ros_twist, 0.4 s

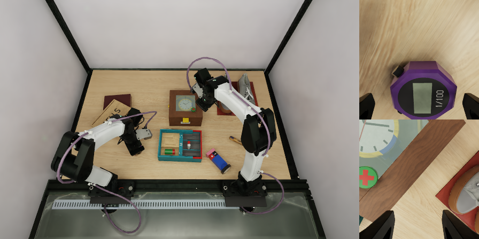R 386 -141 152, 33 -3 -94, 65 -72 25, 47. L 205 216 40, 2 -3 -100, -86 -51 0, 89. Camera -179 -1 961, 50 -1 -86, 0 -100 1

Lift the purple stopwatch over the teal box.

right_twist: {linear: {x: 0.000, y: 0.000, z: 0.000}, angular: {x: 0.00, y: 0.00, z: 0.00}}
right_gripper: {position: 0.048}
left_twist: {linear: {x: 0.001, y: -0.001, z: -0.027}, angular: {x: 0.00, y: 0.00, z: 0.00}}
left_gripper: {position: 0.090}
